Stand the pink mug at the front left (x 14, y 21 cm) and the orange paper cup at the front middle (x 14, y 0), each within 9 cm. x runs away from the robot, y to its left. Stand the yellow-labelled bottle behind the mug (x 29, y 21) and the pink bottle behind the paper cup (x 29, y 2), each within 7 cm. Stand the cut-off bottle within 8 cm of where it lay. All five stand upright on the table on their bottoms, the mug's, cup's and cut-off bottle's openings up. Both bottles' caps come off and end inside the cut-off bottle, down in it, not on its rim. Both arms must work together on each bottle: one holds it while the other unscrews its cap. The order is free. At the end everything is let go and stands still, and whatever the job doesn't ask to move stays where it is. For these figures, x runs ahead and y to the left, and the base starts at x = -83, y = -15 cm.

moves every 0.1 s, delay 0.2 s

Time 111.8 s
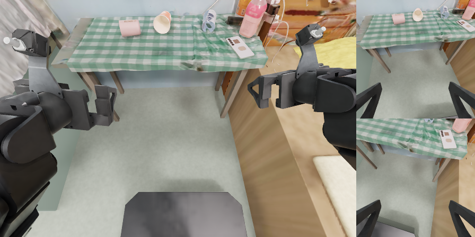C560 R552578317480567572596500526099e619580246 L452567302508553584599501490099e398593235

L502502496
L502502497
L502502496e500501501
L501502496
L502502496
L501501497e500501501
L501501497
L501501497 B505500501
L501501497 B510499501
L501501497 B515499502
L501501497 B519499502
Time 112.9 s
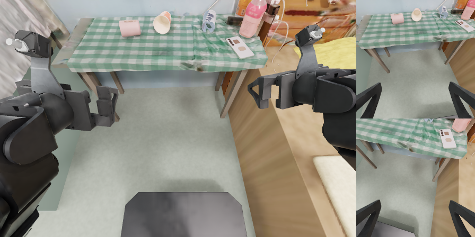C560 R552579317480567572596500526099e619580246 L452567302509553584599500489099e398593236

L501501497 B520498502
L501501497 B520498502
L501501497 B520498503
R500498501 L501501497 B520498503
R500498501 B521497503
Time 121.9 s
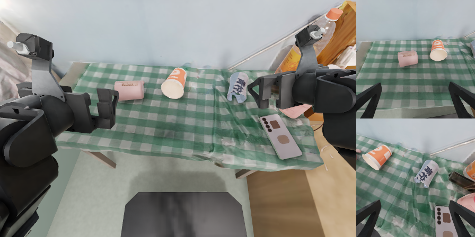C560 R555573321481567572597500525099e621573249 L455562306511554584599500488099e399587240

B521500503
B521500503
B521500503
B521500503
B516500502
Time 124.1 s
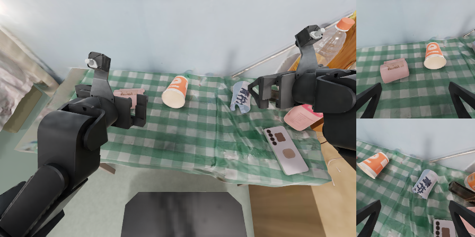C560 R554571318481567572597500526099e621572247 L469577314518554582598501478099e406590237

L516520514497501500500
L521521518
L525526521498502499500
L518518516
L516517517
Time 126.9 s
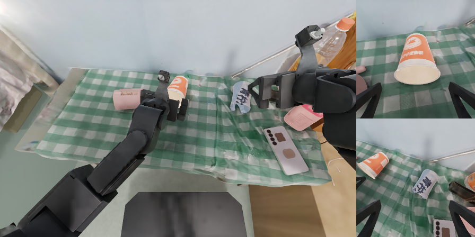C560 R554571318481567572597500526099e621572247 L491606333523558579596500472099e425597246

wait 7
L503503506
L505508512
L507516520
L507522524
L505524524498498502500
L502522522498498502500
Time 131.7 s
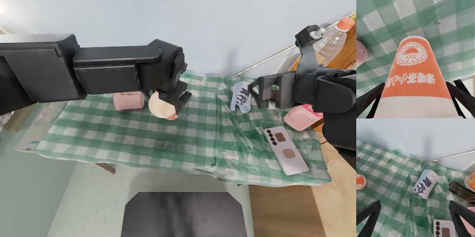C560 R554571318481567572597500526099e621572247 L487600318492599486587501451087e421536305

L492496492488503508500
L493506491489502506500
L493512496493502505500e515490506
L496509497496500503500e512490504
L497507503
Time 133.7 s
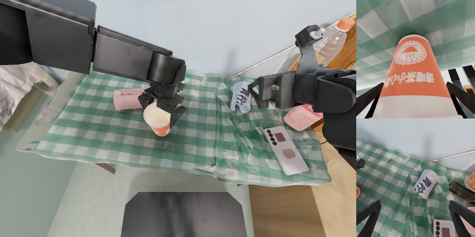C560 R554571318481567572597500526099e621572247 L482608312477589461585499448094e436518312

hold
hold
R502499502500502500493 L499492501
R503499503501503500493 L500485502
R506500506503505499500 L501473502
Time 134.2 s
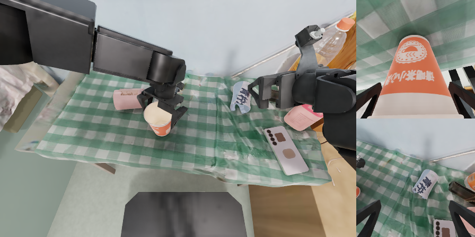C560 R554571318481567572597500526098e621572247 L482608312477589462585500447098e436517312

R508502508504508498500e500497504 L503461505
R506505506502507499500e499497505 L504462504e501464499
R506506508502506498500 L497465503502503496500e491464496
R513500514506511497500 L487465506505506495500
R510504512503510498500 L485468502504505493500
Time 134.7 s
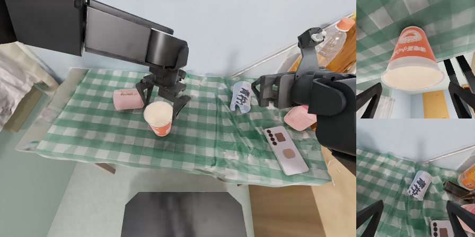C560 R557572320490563577599497516092e620572247 L484596314478590462585499447098e434508311

R508507512503511499500 L478481507506506490495
R514504515507514498500 L476493509508509486495
R513509516505515498500 L472502507507509486500
R514511515505516498500e483512506 L471504507507508486500e453503479
R513512515505515498500e482513506 L473507506507509486500
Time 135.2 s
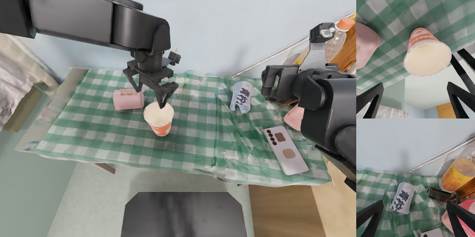C560 R566570327512552584599491492092e616576249 L476588319489596476575492434094e420500306

R515510516505515497500 L471507507507509486500
R515509517505515498500 L470510505506508486500
R516508517506516497500 L469512506506507487500e458520472
R518506517507517497500e471519503 L468512509507506487500e462521472
R517506519507517498500e468519504 L470511511507505485500
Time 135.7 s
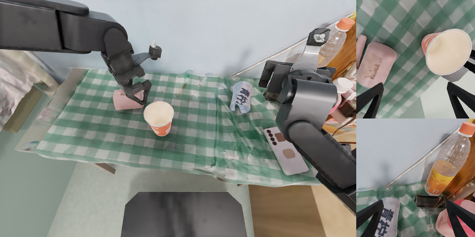C560 R574574333537541583593488464092e608582251 L465590324512599492554487417094e401503295

R517509517506517499500 L468509513507506487500
R518510516505516498500 L468509515508505487500
R520504518506517497500 L467511514507505487500
R519502519507517497500e470508515 L465511513507506487500
R517505519507517498500e468507517 L464511516508505487500
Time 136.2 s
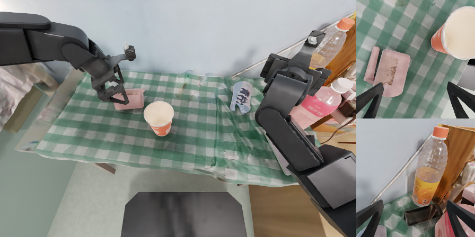C560 R585575341564524573576490436092e595589254 L454595330540592501530488405094e388510285

R517508516506517499500 L465510515507504487500
R516505517505515498500 L466510514506504488500
R514502515504513498500 L471508512505503490500e494516492
R510503513503510498500e475500514 L475506511505501492500e495514494
R504502508502506499500e477504506 L485503507503499495500
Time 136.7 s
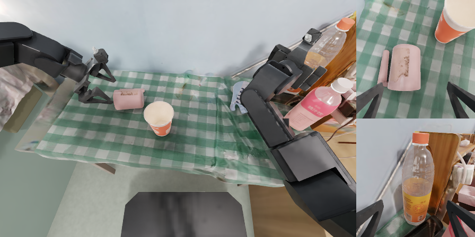C560 R593577347581513557558497419092e585591261 L443599335560580504512495401094e385516282

R503507506500504503500 L491504504501498498500
R505502507 L497504502501500497500
R508499507501503501500 L497508500
R507497506501503500500e487500504 L497507500500500499500
R508498506501503500500e485502503 L501505501501501498500
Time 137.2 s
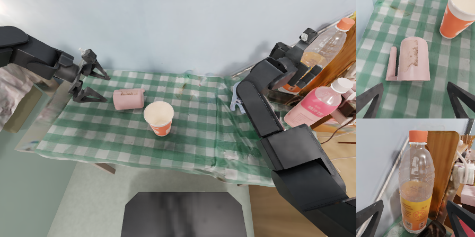C560 R596578351586510550551499414092e578592264 L437601338565575507511499401094e385520281

R505504504501503503500 L503505501500502497500
R502503506500502502500 L504507500500502497500
R502499506 L503505501
R500497504e492499503 L502503499
R499498502e492500501 L502501500
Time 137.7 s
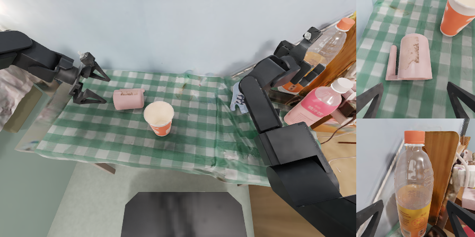C560 R600578352588508548548499412092e576592265 L437603339568573506509500400094e385521282

R497500501 L503501499
R496500502 L503500499
R497500501 L503500499
R497500501 L503500499
R497500501 L503500499
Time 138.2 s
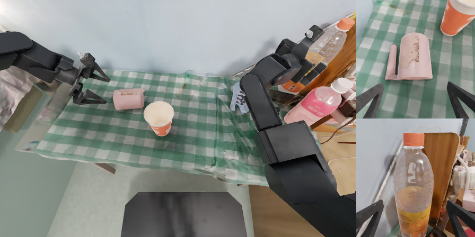C560 R600578352588508547547500412092e575592265 L437603339568573506509500400094e385522282

R497500501 L503500499
R497500502 L503500499
R497500501 L503500499
R497500501 L503501499
R497500501 L503501499
R497500501 L502500499
R497500501
R497500502
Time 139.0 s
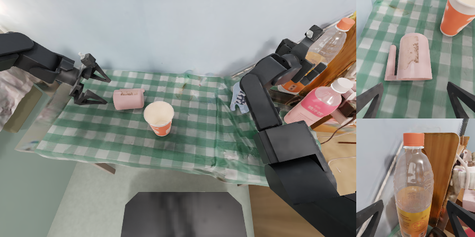C560 R600578352588508547547500412092e575592266 L437604339568573506509500400094e386522282

R501501505 L506504501
R506502508 L511510502
R517502513 L519519502500502500500
R525500517 L522525503
R531497515e505492509 L521526502
R530499513e503493508 L517524501
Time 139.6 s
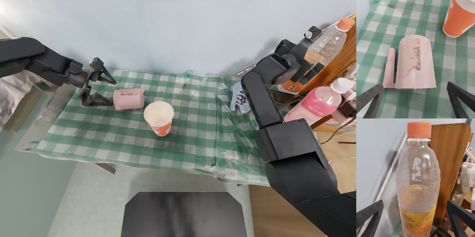C560 R603580356587510548549500413092e576591267 L442609340568573506508501400094e388525284

R520504509 L510517501
R512501508 L506512501
R509498504 L501506501
R507497502 L499503500
R504497501500501500495 L498501500500500501495
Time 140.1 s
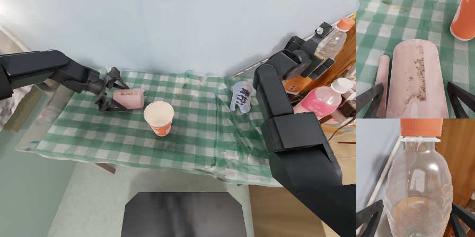C560 R612581361587509548548500412092e578589269 L450617340569572506507501400094e394531289

R502498502500501500495 L498501500500500501495
R502497502500501500490 L499500500500500501490
R502497502500500501490 L499500500500500501490
R502496502501500500490 L499500500500500500490
R502496502501501500490 L499500499500500500490
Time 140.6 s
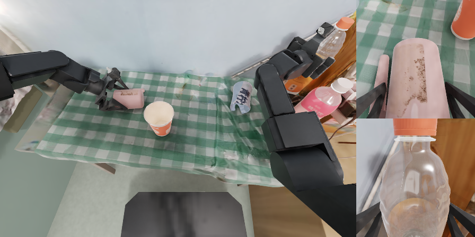C560 R613581361588509547547499412081e578588270 L449618341568573506507501400080e394531289

R502497501500501501490 L499500500500500500490
R501497502500500501495 L499500499499500500490
R501496502500500500495 L499500499499500501495
R501496501501501500495 L499500500500500501495
R501491501501501500505 L499493500500500501495
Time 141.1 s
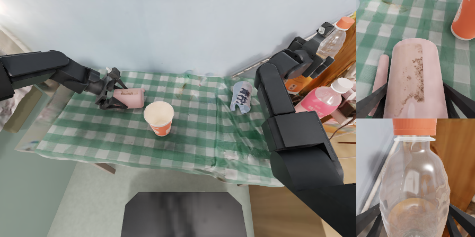C560 R613581361588509547547500412080e579588270 L450618341569573506507501400074e394531289

R500487501 L499485499499500500505
R497472500 L497471499501500502500
R496460498 L498460499502502502500
R490450498504499498500 L493463500505504505500
R486449497504498499500 L490476501507504508500e486485489
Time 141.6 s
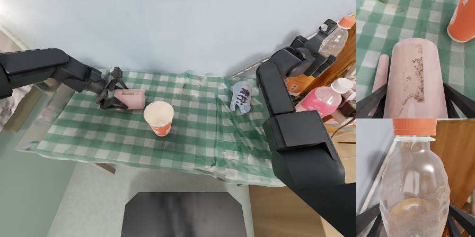C560 R613578360588512545546497411080e579588270 L451614339566575503506499400074e393530288

R485458497504498499500 L494486495505505507500e489492490
R484460494504499499500 L495488495505505507500
R481460492503499500500 L491493494505505510500
R479458492505499501500 L491491494505505509500
R483469496505499501500 L492489498504503505500
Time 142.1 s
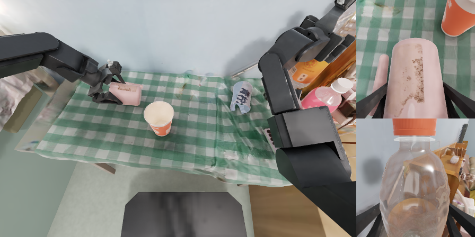C560 R607560356589510545546496411080e580586272 L449608337554584504496508400074e389524286

R482471496504499502500 L492490498504503506500
R482467491 L489493497505504509500
R478459490504499502500 L490490496506506510500
R484468494505499501500e475501507 L492490498505504506500
R486469493505498501500e473502506 L493490497505504507500
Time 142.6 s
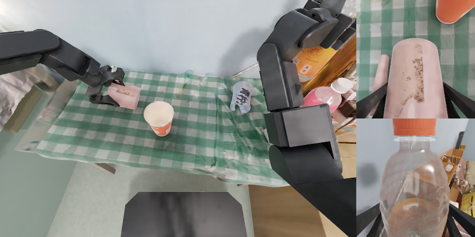C560 R600549353588510546546495411080e577586274 L447608336543590506487513402074e388522285

R482472489502497503500 L488492495506505512500
R483469489504497502500 L491490495506505509500
R488471491505493501500 L492489495506506510500
R487476494504488501500e492502497 L488491493507508514500
R492482492504484501500e499507489 L490490493508509515500
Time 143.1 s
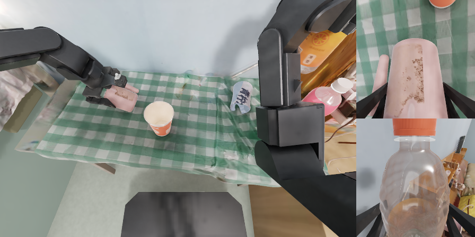C560 R593538349586510550550497414080e570587275 L445607334528595511475518405074e388519285

R496494491503482503500 L491490491508509515500
R501501489501483500500 L491490491508510514500
R505498489502484498500 L492490491508510514500e496496496
R502495490502483499500e528504478 L491490491508509515500e497497497
R501496491502482499500e526503477 L493492490507508514500
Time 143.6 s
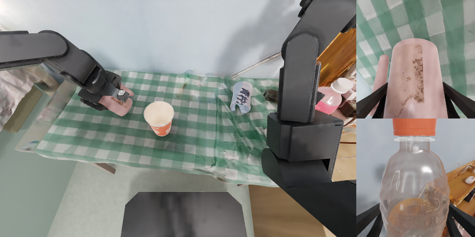C560 R589534350565511575575500434080e575589270 L441605331503598522455521413074e388517285

R503496490502483500500 L493493490507509515500
R505497489501484499500 L493495489506510515500
R505496490502484499500 L495493490506510514500
R504497491501484499500 L497492492507511515500
R505498492501484498500 L499491493508512515500
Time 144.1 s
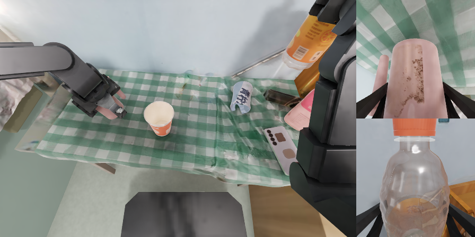C560 R587534348531511594595501468080e591589259 L434604327477590537437515424074e389517286

R504497492501484498500 L500492492507511514500
R505501491500485499500 L499493492507511514500
R503503493501485499500 L499494492507511515500
R499516494500489499500 L501504491504508511500
R496529496498494499500 L502511493502506507500
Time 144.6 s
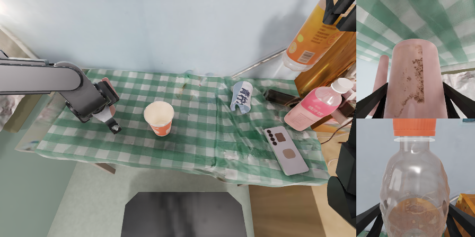C560 R586534346502509600600501498080e604586248 L431601325462576553423506436074e391518288

R495528498497497501500 L500510494500504505500
R496525500497499502500 L500510495
R493521500 L500508500
R492524500 L499510499
R493522500 L498509499
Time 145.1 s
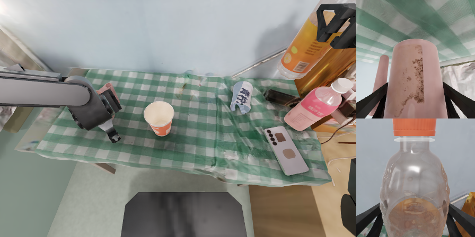C560 R584541344493507599600499507080e607587240 L432604323459570558418501443074e394521291

R493518500 L499506500
R494516500 L499505501
R495516500 L499505501
R495515501 L498504500
R495515500 L499504500e499506498
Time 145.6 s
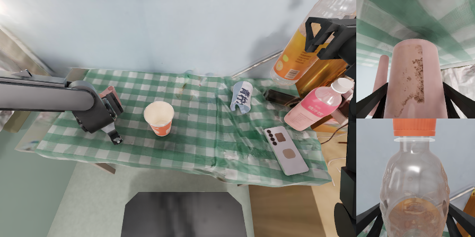C560 R582546344493508599600500507080e604589236 L432608323459570558418500443074e395524291

R495516500 L499504500e499506498
R496513500 L498503500
R497510501 L498499502
R498507501 L498498503
R498507501 L498498502
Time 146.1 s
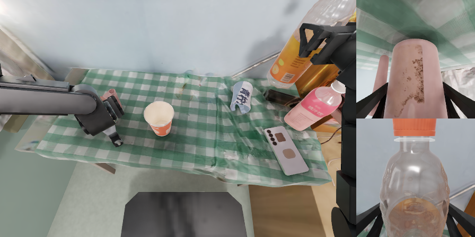C560 R581550344493508599600500507080e603590235 L432610322459571558418500443074e395526291

R497507501 L498498502
R498507501 L498498502
R497506500 L498498502
R498506500 L498498502
R498506500 L498498502
R498506500 L498498502
R498506500 L499498502
R498506500 L499498501
R498506500 L499498501
R499503501 L500498501
L499498501
L500498501
L499498501
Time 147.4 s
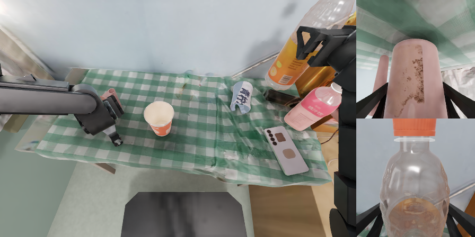C560 R580551344493509599600501507080e602591234 L432610323459570558418500443074e395526291

R499500500500500500490 L499498500501500500519
L499498501501500500519
L500498499500500500513
L499498499
hold
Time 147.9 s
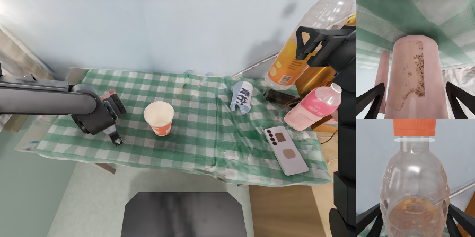C560 R580551344493509599600501507080e602591235 L432610323459570559418500443091e395526291

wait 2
R488492503500496500490 L500492498
R475485507500491500490 L501486496
R465481509502489500490 L504478495
R465479511504491500490 L505469497500499498500
R462486510502491501490 L503465499
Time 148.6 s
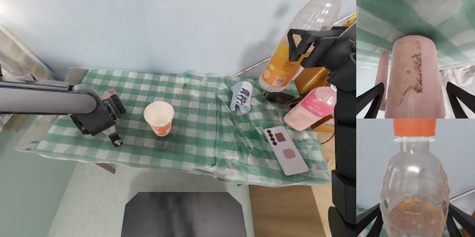C560 R574552345486512598599500514080e602591237 L432608322458570558418499443092e395526291

R474490507501493501490 L499475500
R476490508502494500490 L499479501500497498500
R472492509501494500490 L498477502499494496500e499473500
R462493510501492501490 L498469508501494495500e499466500
R473490507502494501490 L496476505500496498500
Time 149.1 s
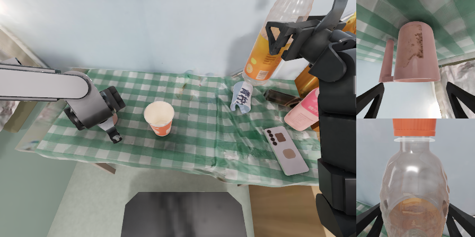C560 R561554347473511596596500528080e602595244 L438602319459573555421501439092e397523289

R475492508502495500490 L497483504499494497466
R471492509502494500490 L496483505497491495466
R462492510502492500490 L495476513499489494479
R474491508502494500490 L494478515501491495500e499474497
R476492509501495500490 L493481513501491495500e500475497
